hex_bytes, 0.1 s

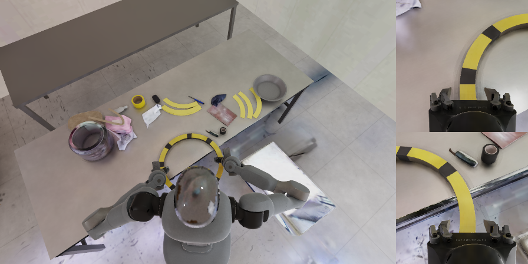R 154 1388 512, -10 87 48, 98 1 20, 68. L -256 1389 430, -10 87 48, 98 1 20, 69. Camera 1431, 0 89 45, 100 0 0

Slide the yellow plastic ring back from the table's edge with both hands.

7F57FE8298008008005537F780382D80080080053C
